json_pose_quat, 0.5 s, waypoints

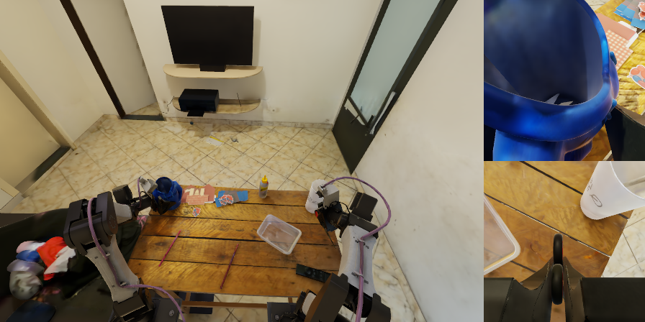R 295 -351 152, 73 26 -63, 42 -90 11, 8. L 432 303 57, 69 -70 -21, -71 -70 1, 87. Camera -88 -64 832, 70 2 -71, 3 -100 0
{"right": {"position": [0.295, -0.351, 0.152], "rotation": [0.042, -0.878, -0.216, -0.425], "gripper": 0.008}, "left": {"position": [0.432, 0.303, 0.057], "rotation": [0.245, 0.718, -0.298, 0.579], "gripper": 0.087}}

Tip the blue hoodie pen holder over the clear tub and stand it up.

{"right": {"gripper": 0.000}, "left": {"position": [0.433, 0.304, 0.058], "rotation": [0.243, 0.718, -0.298, 0.580], "gripper": 0.047}}
